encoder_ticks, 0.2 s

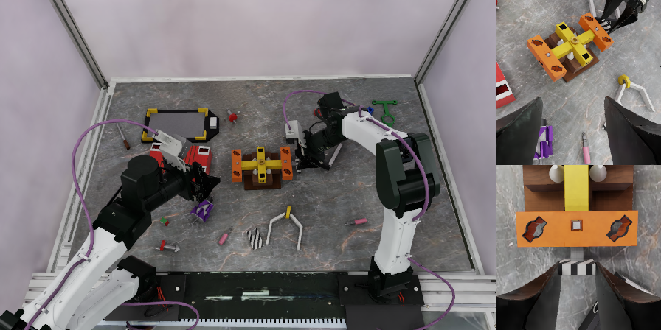R joints 15 114 80 -44 -42 -72, 361 -116 59, -2 69 -72, 100 3 -1, 32. L joints -26 43 33 -10 15 -12, 236 134 211, 71 -63 -32, -57 -78 27, 59. Camera -172 6 956, 50 3 -86, 1 -100 -3
2217,3349,2953,1550,1566,1232,32,1755,2534,2427,1929,2221,1915,59

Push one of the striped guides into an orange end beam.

2239,3366,2977,1547,1567,1230,18,1755,2534,2427,1929,2221,1915,60
